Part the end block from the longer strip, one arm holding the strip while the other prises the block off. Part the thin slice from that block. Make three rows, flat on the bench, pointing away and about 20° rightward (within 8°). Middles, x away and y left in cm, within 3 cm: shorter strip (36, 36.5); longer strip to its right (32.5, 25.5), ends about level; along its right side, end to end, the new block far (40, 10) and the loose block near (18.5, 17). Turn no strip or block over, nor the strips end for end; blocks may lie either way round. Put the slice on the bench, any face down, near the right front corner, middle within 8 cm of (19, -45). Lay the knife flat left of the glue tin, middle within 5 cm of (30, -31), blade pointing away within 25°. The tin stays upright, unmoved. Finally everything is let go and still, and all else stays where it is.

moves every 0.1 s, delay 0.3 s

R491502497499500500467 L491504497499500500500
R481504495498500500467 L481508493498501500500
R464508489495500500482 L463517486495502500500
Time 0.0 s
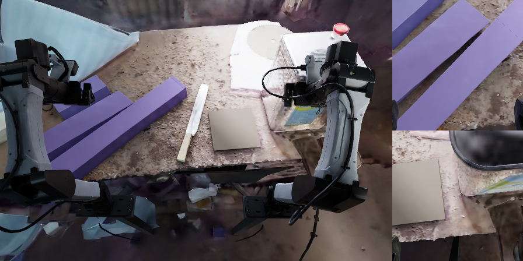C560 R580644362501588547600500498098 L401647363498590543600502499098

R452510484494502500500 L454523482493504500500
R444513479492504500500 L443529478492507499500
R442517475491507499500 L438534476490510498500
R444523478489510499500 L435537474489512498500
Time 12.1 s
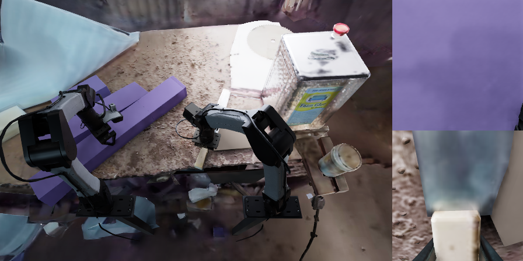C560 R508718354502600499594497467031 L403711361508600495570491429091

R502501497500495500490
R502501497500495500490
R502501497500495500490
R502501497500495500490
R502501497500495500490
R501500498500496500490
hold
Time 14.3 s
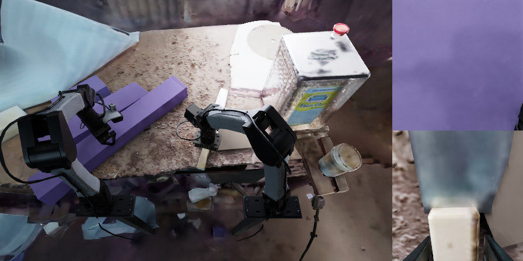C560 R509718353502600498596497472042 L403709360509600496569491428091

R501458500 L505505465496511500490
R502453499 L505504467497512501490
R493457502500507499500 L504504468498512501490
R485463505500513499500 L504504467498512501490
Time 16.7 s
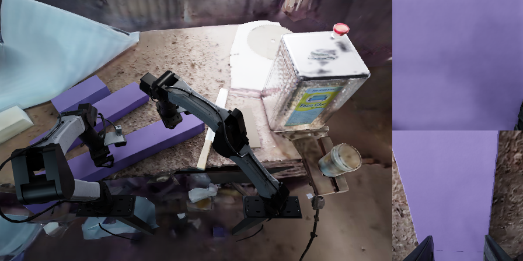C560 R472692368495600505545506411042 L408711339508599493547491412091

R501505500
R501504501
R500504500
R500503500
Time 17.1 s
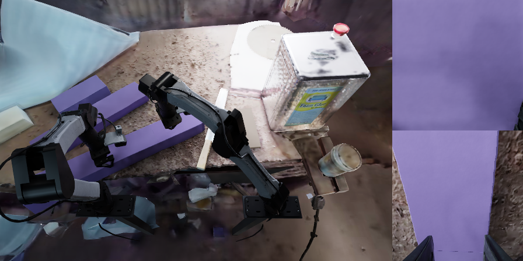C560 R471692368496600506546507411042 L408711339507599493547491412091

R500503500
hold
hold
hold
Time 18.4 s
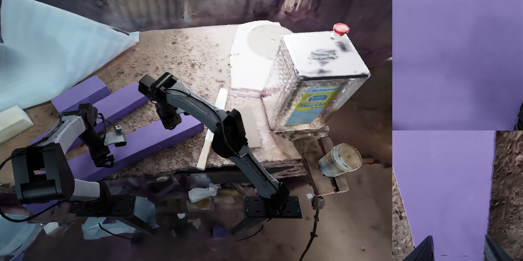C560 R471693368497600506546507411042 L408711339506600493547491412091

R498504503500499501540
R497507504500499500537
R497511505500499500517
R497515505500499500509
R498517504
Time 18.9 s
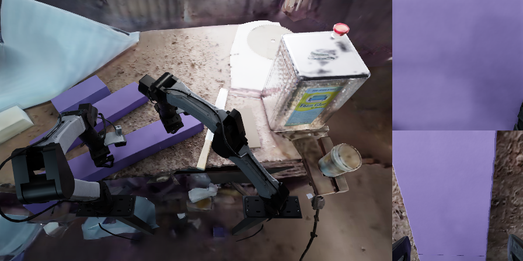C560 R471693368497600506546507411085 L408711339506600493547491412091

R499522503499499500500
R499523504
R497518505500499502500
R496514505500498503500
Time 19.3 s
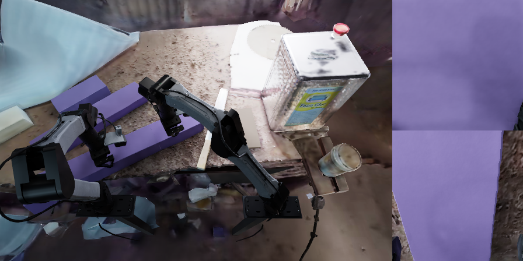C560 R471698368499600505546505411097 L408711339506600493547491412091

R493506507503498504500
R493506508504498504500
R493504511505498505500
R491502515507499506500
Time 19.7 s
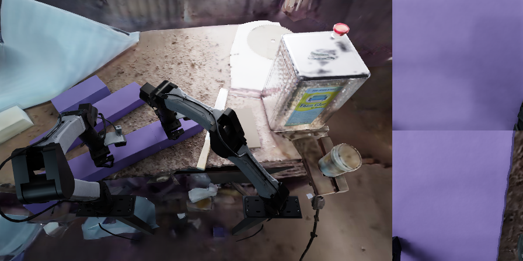C560 R471704368500600504546503411097 L408711339506600493548491413091

R491501515508499506500
R491502516508499506500
R492505515506499505500
R493508514505498504500
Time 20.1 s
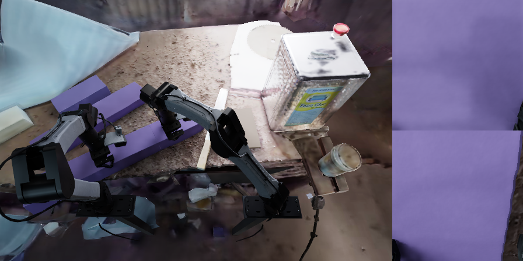C560 R470706369499600505546505411097 L408711338507599492548490413091

R494511511502498502500
R497514508500498500500
R499514507
R500513506
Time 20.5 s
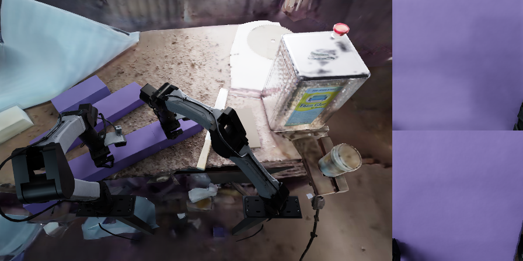C560 R469706370496600508546509412097 L408711338507599492548490413091

R501509505
R500508506
R500507506
R500506505
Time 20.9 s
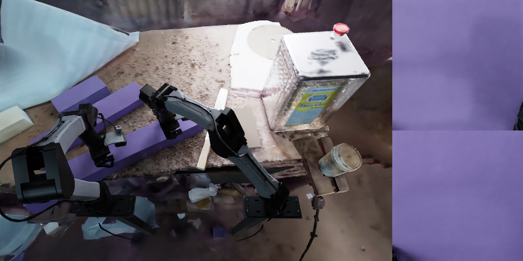C560 R468708371496600508546509412098 L408711339506600493547491412091

R500505505
R500503504
R501502503
R500501503
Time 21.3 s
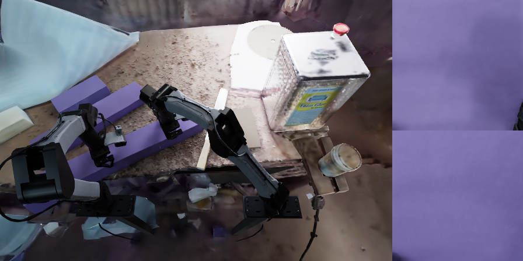C560 R468709371496600507547508412098 L408711339506600493547491412091

R500501503
R500501502
R500500502
R499499502
R499498502
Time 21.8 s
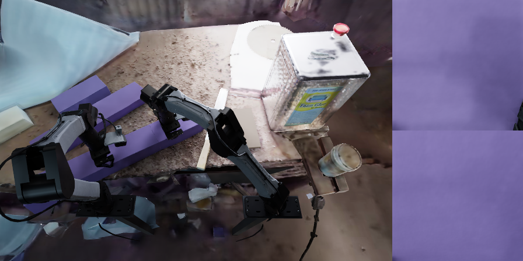C560 R468710372496600507548508412098 L408711339506600493547491412091

R499498502
R499498501
R499498501
R500498501
R500498501
R500498501501501500460
R500498501500501500460
R500499500500501500460
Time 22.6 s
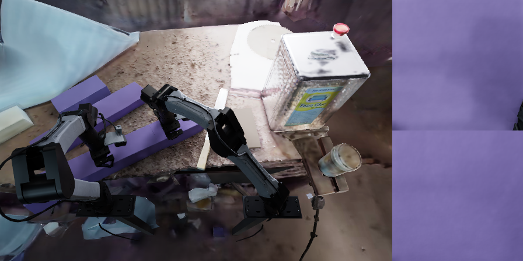C560 R468710372496600507548508412098 L408711339506600493548491412091

R500498501500501501460
R500499501500501500460
R500499500
R499498500
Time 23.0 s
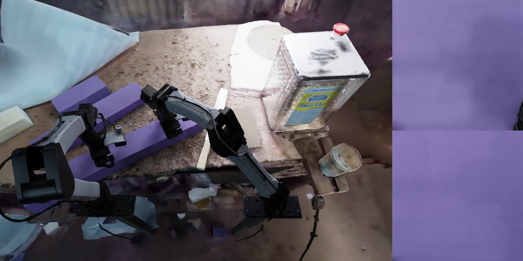C560 R468710372496600507547508412091 L408711339507600493548491413091

R501499500500497500490
R502499500500495500490
R504499500500492500490 L498500499
R505499500500490500490 L496500499
R507499500500488500490 L494500499
R508499499500486500490 L493500498
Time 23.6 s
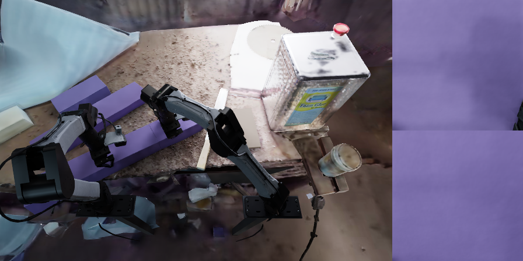C560 R468710372496600507548508413091 L408711339507600493548491413091

R508499500500486500490 L492500498
R508499499499486500490 L492500498
R508500497499486500490 L492500500
R508499495498485499490 L490500501501496501490
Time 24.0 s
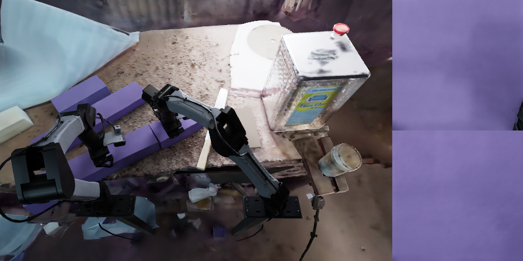C560 R469710373495600508554509417091 L407711338507599493547490412091

R509499494498485499490 L490501502501495501490
R509499493497485499490 L489501502501495502490
R512498496497483499490 L490501502501495502490
R516497500497480498490 L490501502501495502490
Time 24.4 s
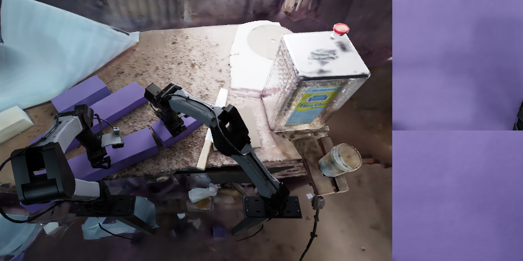C560 R471710374494599509562511422091 L406711337508599492544489411091

R519496505497477498490 L491501503500495502490
R522496508497474498490 L493501503500495502490
R522498508498474498490 L494501503500495502490
R519498507498475498490 L494501503500495502490
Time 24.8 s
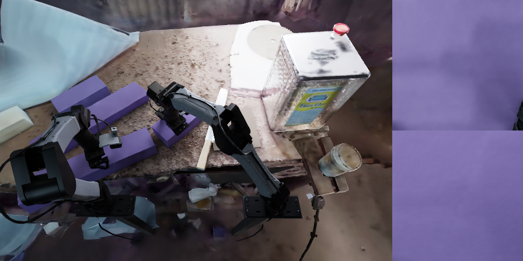C560 R472710376492599508571511431091 L404711337508599492544490411091

R514500502497477498490 L494501503500495502490
R511502499497479498490 L494501503500495502490
R507502495497484498490 L495501504500495502490
R504502490496489498490 L496501504500496502490
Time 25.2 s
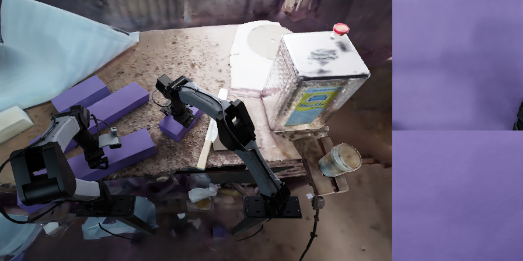C560 R478710383491599507583512446091 L404711337508599492544489411090

R501502487495492499490 L496500504501497502490
R500502487495494499490 L497500504501498502490
R500502486495495499490 L497500503
R500502487495496499490 L498500503
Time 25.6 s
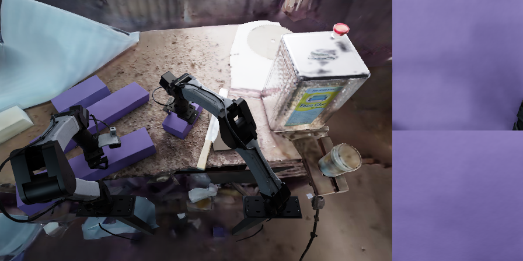C560 R480710385491599508589512456091 L403711337508599492546489412090

R500502487495497499490 L498500502
R500502489495498500490
R500501492496499500490
R499501495
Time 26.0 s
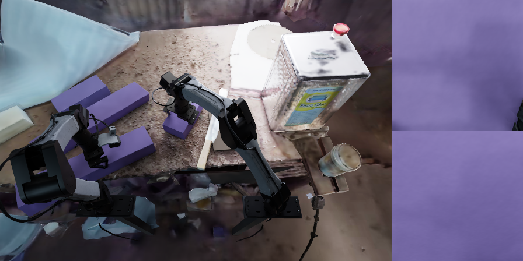C560 R481710385491599507590511458091 L403711338508599492548490413090

R499500497
R499500499
hold
hold
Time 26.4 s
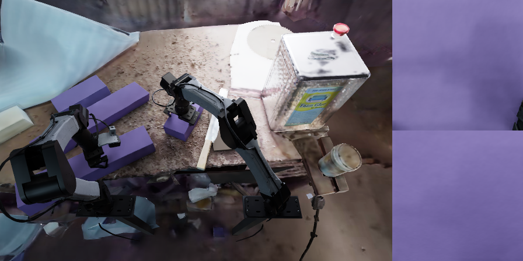C560 R481710383492600504591509459091 L402711338507599493548490413090

hold
hold
R499499500500500500514
R499500500501500500508
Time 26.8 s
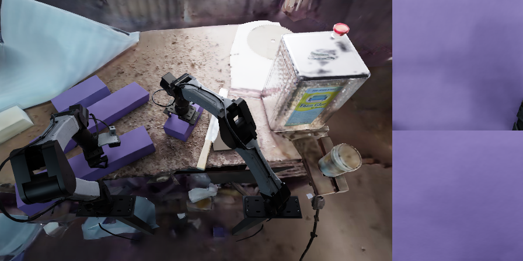C560 R481710383492600503591508459091 L402711338507599493548490413090

R499500500501500500507
hold
hold
hold
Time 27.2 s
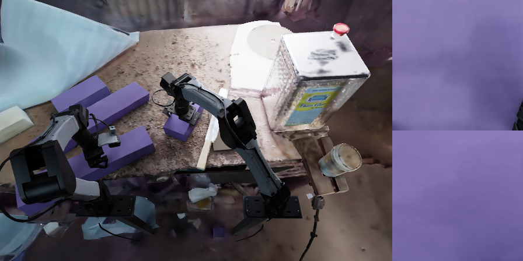C560 R481710382492600502591508459097 L402711338507599493548490413090

R503499499500500498500 L497494502500499500490
R507499498499500496500 L494488505500497500490
R510498496498500493500 L492488517500493500490
R513498495497500491500 L493492525499489499490
R514498495497500491500 L500498531497487498490
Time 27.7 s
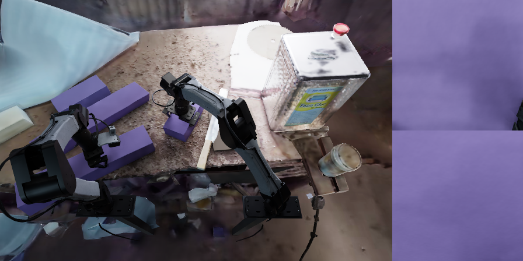C560 R481710382492600502591508459097 L402710339506600494548491413090

R516498494497500490500 L506499534497487498490
R514492494498500492500 L517498538499489498490
R511486496499500494500 L526498540500492498490
R508481498499500495500 L531498539500494497490
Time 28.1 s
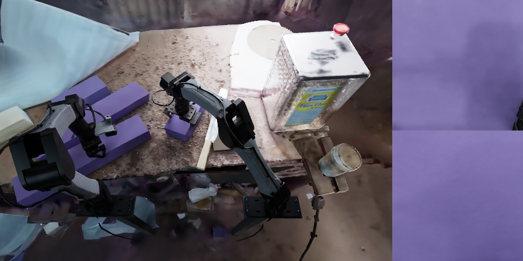C560 R483710382496600499591503459097 L398708349506600495556492418090

R506478499500500496500 L533499539499494497490
R506477498500500497500 L533499538499494497490
R509477495499500496500 L534499537498494497490
R510471494501500498500 L529499527498494496490
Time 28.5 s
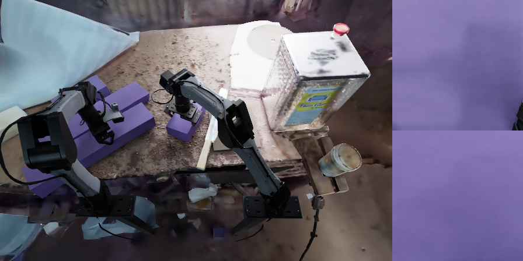C560 R484706381499600499591500459097 L404708363505600495560493420090

R511466494502499499500 L524499519497495496490
R527468484500494501500 L516501506497496496490
R540462476500489504500 L511503499496498497490
R555457467503483512500 L508506494496499497490
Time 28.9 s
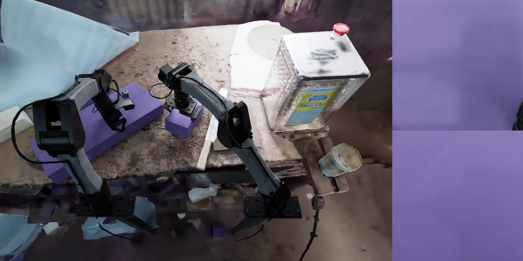C560 R484699381499600499591501459097 L412708377505600497562495422090

R556454472507479520500 L507507494497499497490
R558460473509477524500 L507507494497499497490
R553465474510474526500 L507508494497499497490
R551472471509472525500 L507508493497499497490
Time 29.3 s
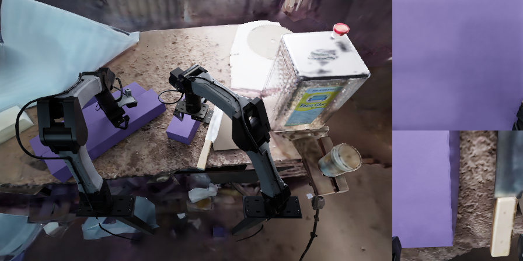C560 R499693369500600492595498468097 L414708379505600497564494423090

R550473468508471524500 L507508493497499497490
R543476470507473521500 L507507493497499497490
R538478471506474519500 L507506493497499497490
R526484474504478514500 L507506492497499497490
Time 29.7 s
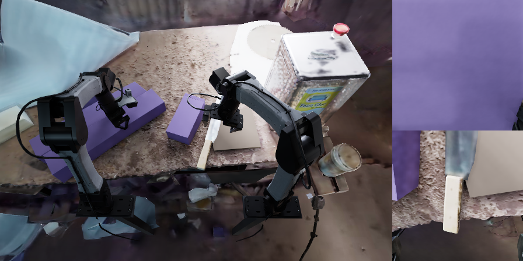C560 R521684358480598495597519486097 L414709379505600497564494423090

R518488476503482511500 L507506492497499497490
R508491482502487508500 L505505493497499497490
R502492487501491506500 L505503496498500497490
R499493492501494505500 L505502498
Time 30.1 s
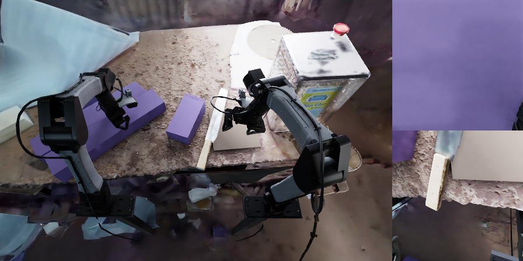C560 R535679352466594495594534504097 L414710379506600496564494424090

R499494494501496504500 L504501498
R500494495501498504500 L503500498
R500495495501499503500 L502500499
R500495495
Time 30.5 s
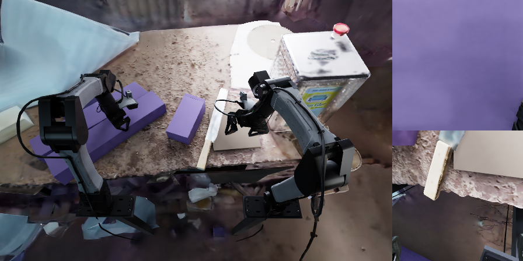C560 R536679350464593493592537513097 L415711378507600495565492424090

R500497496
R500498498
hold
hold
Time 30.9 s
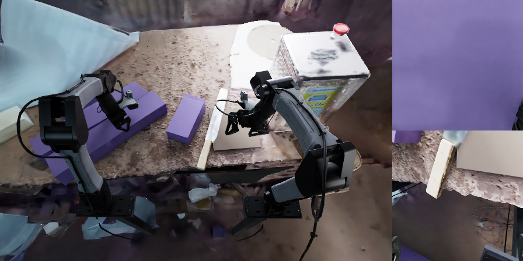C560 R536677349462592493591539514097 L416711378508599494564490424090

hold
hold
L499499500500500501514
L499499500500500501508
L499499500500500501508
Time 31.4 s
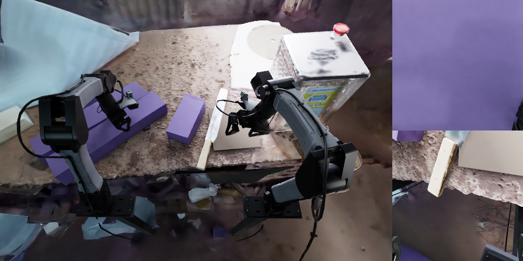C560 R536677348461592493591540514097 L416711378509599494564490424090

hold
hold
hold
L499493500
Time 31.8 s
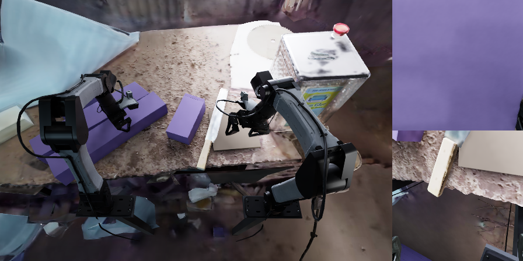C560 R536677348461592493591540514097 L416711377509599494564490424097

L499486500
L499480500
L498475502
L496470503
L495466502
L484472510505491502500
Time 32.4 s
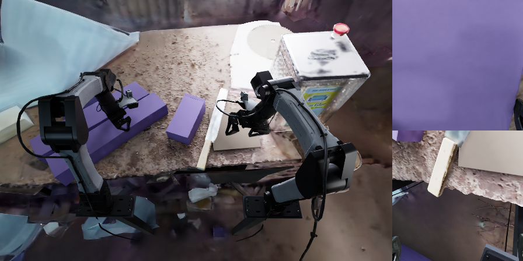C560 R536677348461592493591540514097 L416708377509599493564489424098

L473479517508482502500
L456486529511470503500
L443488540515462504500
L438490551518458505500
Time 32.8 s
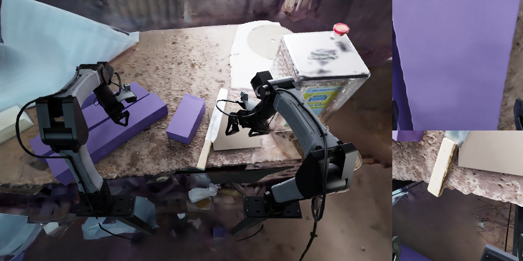C560 R536677348461592493591540514097 L415701379509599494567490426098

L437495555518457505500
L437499557518456504500
L435499557518455505500
L433496557519454505500
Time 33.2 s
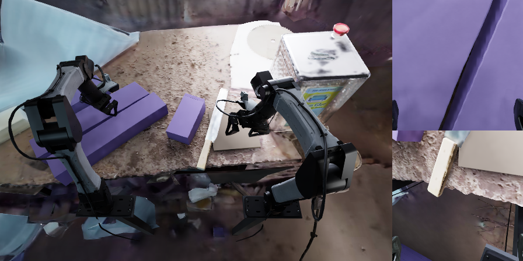C560 R536677348461592493591540514097 L399698388506600507589498454098

L432494558519453506500
L431493557519453506500
L430494556519452506500
L431494552519454506500
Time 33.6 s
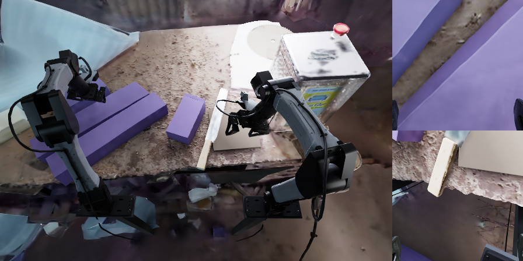C560 R536677348461592493591540514097 L382699403497598521600504497098

L432494548518455506500
L442497538516461505500
L452501530513467505500
L464511518508478504500
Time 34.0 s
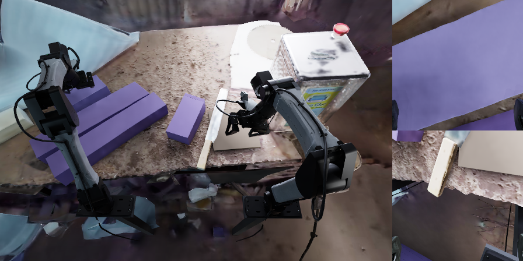C560 R536677348461592493591540514097 L364699419482594530592504540098

L471518515505486504500
L476525510504492504500
L476526511504494504500
L483519505503496504500
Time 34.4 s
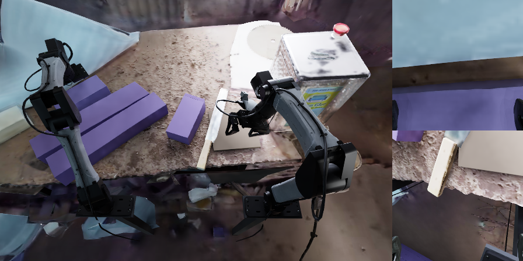C560 R536677348461592493591540514097 L353702428472590532577501564098

L490516499501496502500
L497515490498497500500
L504512482495497497500
L509510477493498496500
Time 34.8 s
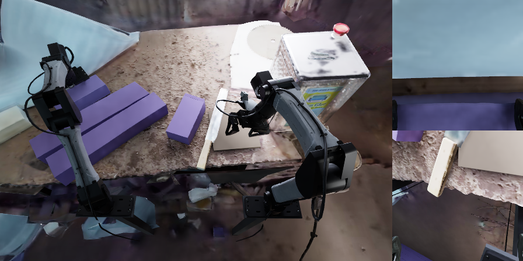C560 R536677348461592493591540514097 L351708430471590532574500567098

L513510473491498494500
L510499476491498494500
L507489480491498495500
L504479482492500496500
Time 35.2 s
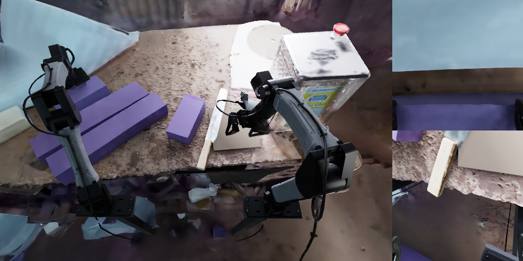C560 R536677348461592493591540514097 L351708429470590533574500567098

L499472489495501498500
L495480490494511501500
L494492488492521502500
L493504480488532504500
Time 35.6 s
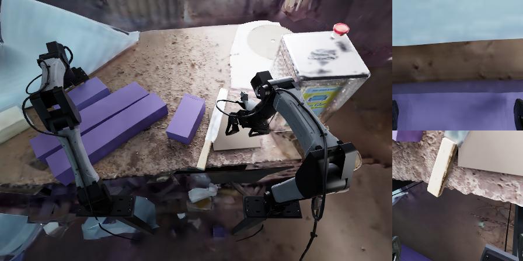C560 R536677348461592493591540514097 L354703424475593527574500568098

L491506477487539505500
L492502476488544506500
L492491478491547507500
L493482480493549507500
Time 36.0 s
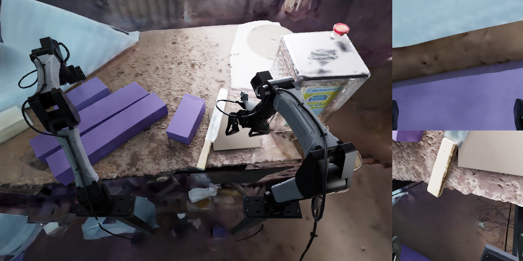C560 R536677349461592493591540514097 L354700420479595523585506552098

L493477481494550507500
L493477481495550507500
L494480479494550507500
L495482478493550507500
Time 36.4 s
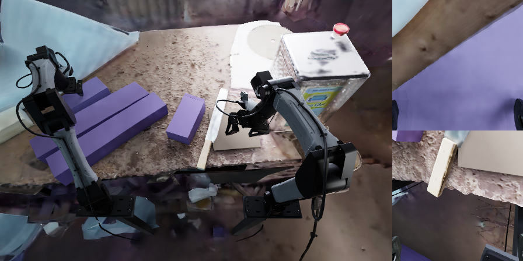C560 R536677349461592493591540514097 L353705411487598515599512511098

L495483477493550507500
L495483480494545506500
L495484481494540505500
L494484486497531505500
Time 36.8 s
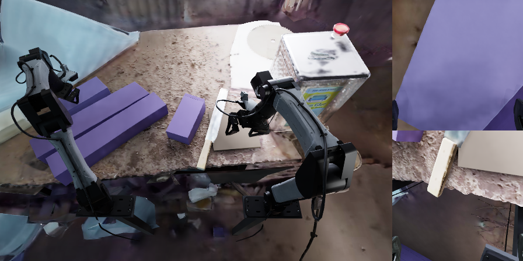C560 R536677349461592493591540514097 L351703405490599511592514464098

L494484489498524505500
L494483493501516504500
L493483495502509504500
L493484496502505504500
